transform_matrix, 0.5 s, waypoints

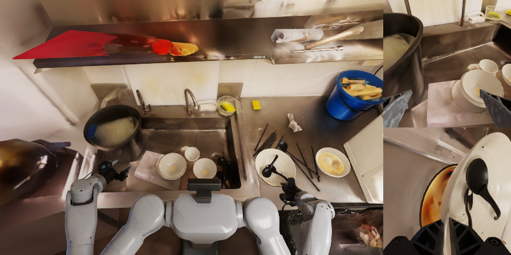R 190 -407 250, 69 16 -71, 69 15 71, 2. L 259 395 334, 76 -34 -56, -40 -92 1, 78. Camera -157 21 1302, 55 3 -83, 1 -100 -3
right matrix: -0.218 0.691 0.689 0.190 0.976 0.148 0.160 -0.407 0.009 0.708 -0.706 0.250; gripper: 0.002
left matrix: 0.516 -0.399 0.758 0.259 -0.213 -0.917 -0.338 0.395 0.830 0.013 -0.558 0.334; gripper: 0.078

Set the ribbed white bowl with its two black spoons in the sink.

right matrix: -0.219 0.689 0.691 0.204 0.976 0.155 0.155 -0.398 0.000 0.709 -0.706 0.266; gripper: 0.000
